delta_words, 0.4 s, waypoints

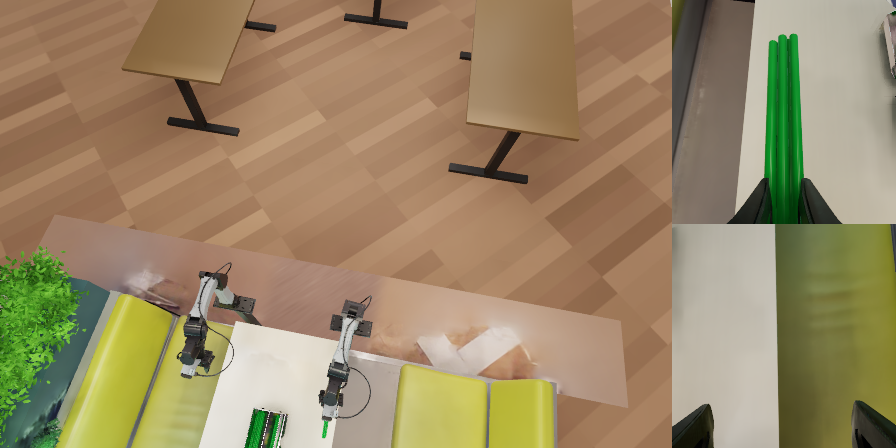R -579 1852 165, -11 82 -56, -98 0 19, 68. L -35 1962 -2, -18 73 -66, -98 -11 15, 16. Camera 2421, 0 91 41, 100 0 0

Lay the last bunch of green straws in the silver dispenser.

R right 0 L left 159 up 41 near 54 tipnear 5 cw 1 close 1
